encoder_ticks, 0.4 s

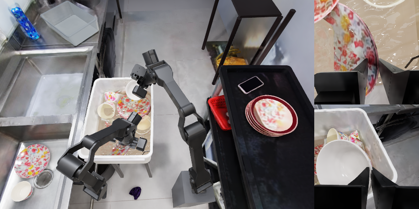R joints 23 118 118 -52 -17 -39, 471 24 213, 43 49 -76, 87 -44 21, 1. L joints -32 93 49 -44 -2 -12, 218 97 1, 3 1 -100, -34 -94 -2, 13. Camera -102 -40 920, 52 -2 -85, -5 -100 -1
2310,3394,3390,1457,1859,1603,1,1681,3111,2601,1546,2029,1908,13

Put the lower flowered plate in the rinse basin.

2306,3393,3389,1457,1860,1604,0,1629,3070,2746,1391,2041,1821,0
